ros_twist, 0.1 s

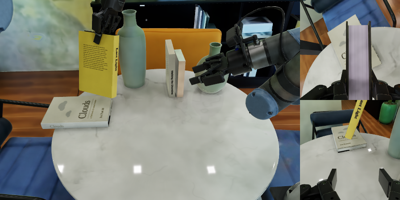R 358 -220 213, 27 85 -46, 95 -31 0, 66. L 505 78 283, -14 41 -90, 84 -43 -32, 34. Camera -297 -59 616, 80 -3 -60, -5 -100 -3

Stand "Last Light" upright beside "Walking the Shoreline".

right_twist: {linear: {x: 0.000, y: 0.000, z: 0.000}, angular: {x: 0.00, y: 0.00, z: 0.00}}
right_gripper: {position: 0.066}
left_twist: {linear: {x: -0.030, y: -0.204, z: -0.016}, angular: {x: -0.35, y: -0.40, z: -1.18}}
left_gripper: {position: 0.000}
